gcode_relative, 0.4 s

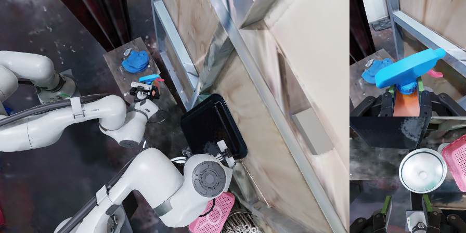R 500 -286 445, 0 0 -100, 8 -100 0, 50. L 479 134 268, 49 74 -47, 83 -55 0, 31. Camera 463 -206 1188, 7 15 -99, 91 -41 0

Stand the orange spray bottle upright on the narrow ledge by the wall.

T1 G91 G1 X0.0 Y0.0 Z0.0 A0.0 B0.0 C0.0 S49.6
T2 G91 G1 X56.6 Y14.5 Z60.0 A0.0 B-0.2 C-15.2 S14.9
